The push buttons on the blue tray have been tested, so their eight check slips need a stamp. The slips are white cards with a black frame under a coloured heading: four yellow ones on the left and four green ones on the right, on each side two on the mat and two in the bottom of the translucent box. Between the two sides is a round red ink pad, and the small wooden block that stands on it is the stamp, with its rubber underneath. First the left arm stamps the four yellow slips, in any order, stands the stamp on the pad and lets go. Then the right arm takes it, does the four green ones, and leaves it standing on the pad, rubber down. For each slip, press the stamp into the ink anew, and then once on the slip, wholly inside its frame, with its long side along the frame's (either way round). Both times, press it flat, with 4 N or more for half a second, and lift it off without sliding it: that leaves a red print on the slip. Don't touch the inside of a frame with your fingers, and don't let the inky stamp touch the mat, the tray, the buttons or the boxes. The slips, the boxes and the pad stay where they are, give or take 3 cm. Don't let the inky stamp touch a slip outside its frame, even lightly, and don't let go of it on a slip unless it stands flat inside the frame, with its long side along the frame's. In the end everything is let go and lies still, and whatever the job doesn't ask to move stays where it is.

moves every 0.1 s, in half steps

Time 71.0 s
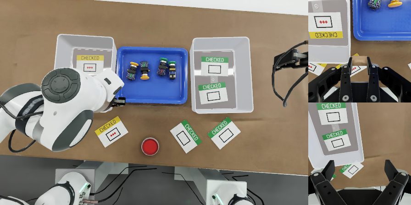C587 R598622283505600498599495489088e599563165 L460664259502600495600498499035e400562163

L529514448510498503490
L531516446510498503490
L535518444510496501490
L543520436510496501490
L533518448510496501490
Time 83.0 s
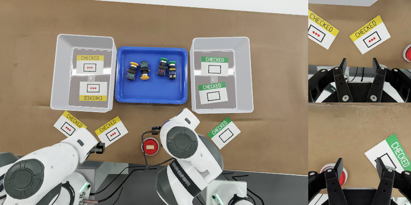C587 R516681235500600500600500500063e587562154 L441668219500600499600500500061e374571124

hold
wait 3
R483502483
R468506464500502500500
R449508443
R440510429500504500500
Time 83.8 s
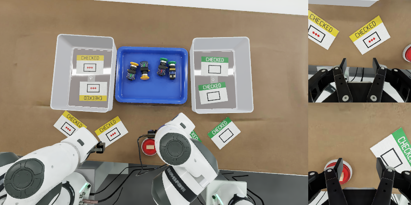C587 R511681230500600500600500499063e586562153 L441668219500600499600500500061e374571125

R444510433
R446514433
R449518435
R451520438500504500500
R468518458
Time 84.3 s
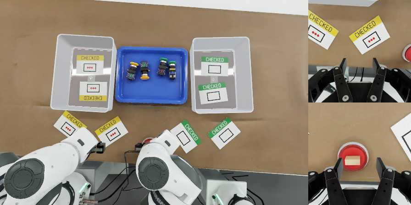C587 R500683217500600500600500497063e585562152 L441668219500600499600500500061e374571125

R478528471
R487538483
R491544486
R491544486
R491536486
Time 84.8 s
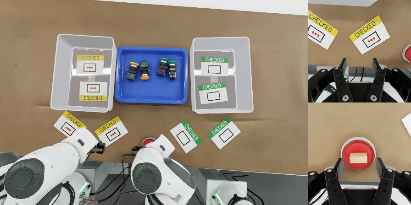C587 R497689214500600500600500497063e583563155 L441668219500600499600500500062e374571125

R495530490
R498524494
R502524496
R502524496
R502524496
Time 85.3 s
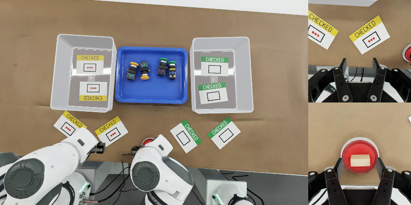C587 R496693213500600500600500497063e581564158 L441668219500600499600500500062e374571125

R502518496
R502512496
R502508498
R502504498
R504504498
R502502498
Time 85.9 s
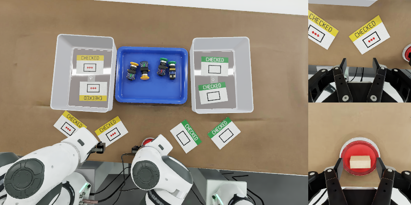C587 R497694213500600500600500497063e581564160 L441668219500600499600500500062e374571125

hold
hold
hold
R502500500500500500460
R502500500500500500460
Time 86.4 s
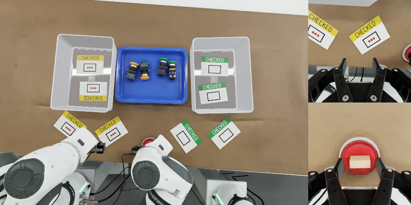C587 R497695212500600500600500497055e581564160 L441668219500600499600500500062e374571125

R502500500500500500460
R500500502500500500460
R500500502500500500466
R500500502500500500466
R500500502500500500466
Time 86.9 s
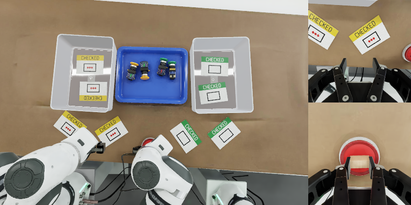C587 R497695212500600500600500497035e581564160 L441668219500600499600500500062e374571125

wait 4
R500492502
R500484502
R500484502
R500484502
R500484502
R500484502
R502484500
R504486500
R506490498
R504492496
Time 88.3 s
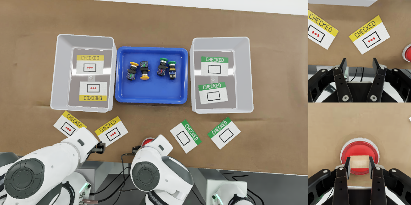C587 R497693213500600501600500496035e581564159 L441668219500600499600500500062e374571125

R502496496
R500500496
R500502496
R500502496
hold
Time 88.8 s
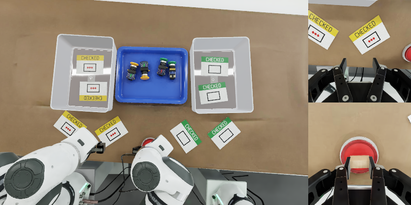C587 R497692213500600500600500496035e582564158 L441668219500600499600500500062e374571125

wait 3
R500510500
R500516500
R500522500
R500530500
R500536500
R496542502498500500490
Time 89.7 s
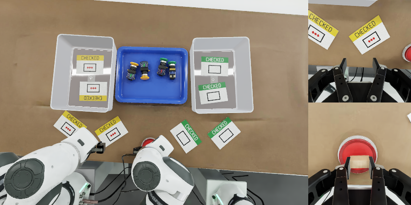C587 R498693212501600499600499497035e582564158 L441668219500600499600500500062e374571125

R496548502
R498552502500500498490
R500546502
R502544502
R502544502
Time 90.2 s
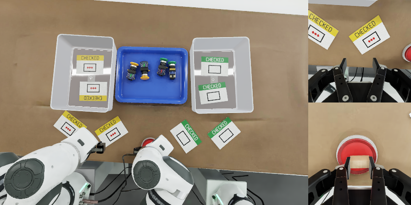C587 R498695212501600498600499497035e581564159 L441668219500600499600500500062e374571125

R502544502
R502544502
R502544502
R502544500
R502544500
R502496500500500502490
R502446500
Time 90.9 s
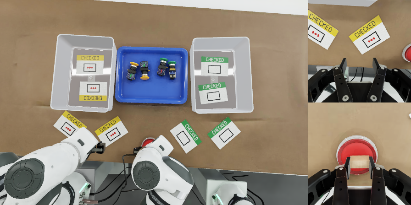C587 R498695212501600499600499497035e582564158 L441668219500600499600500500062e374571125

R522434507502516504490
R545426514502530502490
R571436522504540500490
R589456523506546500490
R599476521506550498490
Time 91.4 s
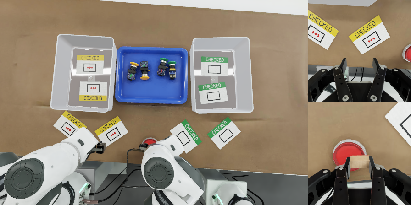C587 R505686215499600498598500478035e586562150 L441668219500600499600500500062e374571125

R603490519504552498490
R601496517504554498490
R599498519504554500490
R595502519504554500490
R589504521506552500490
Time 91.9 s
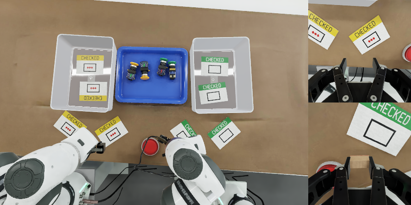C587 R523688219500600497586498449035e589561144 L441668219500600499600500500062e374571125

R565502515506540500490
R555506513506536502490
R547508510506536502490
R545510510506534502490
R536506508506526500490
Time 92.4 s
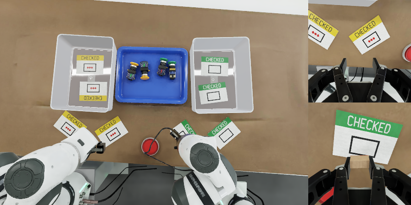C587 R532691221500600497573498432035e590561142 L441668219500600499600500500062e374571125

R526508507506526500490
R516508505506528500490
R512510503506528500490
R508512504506526500490
R506510502506520500490
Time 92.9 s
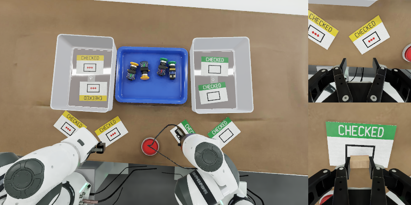C587 R535694222500600498563498422035e590561142 L441668219500600499600500500062e374571125

R502512502504512500490
R500514502504508500490
R500516504504506502490
R498514504
R498512504
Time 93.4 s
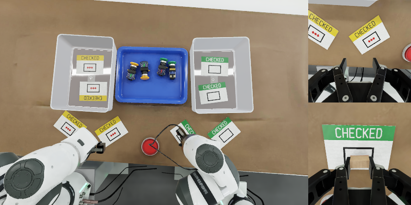C587 R536695222500600499560499420035e590561142 L441668219500600499600500500062e374571125

R496508504
R494506504
R492506504
R494506504
R496506502
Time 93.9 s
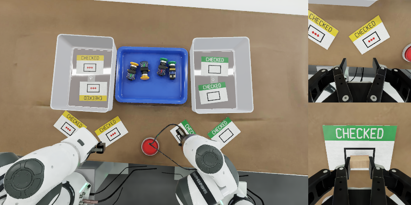C587 R536696222500600500559500420035e589561142 L441668219500600499600500500062e374571125

R498504502
hold
hold
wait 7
R498504500
R498510500
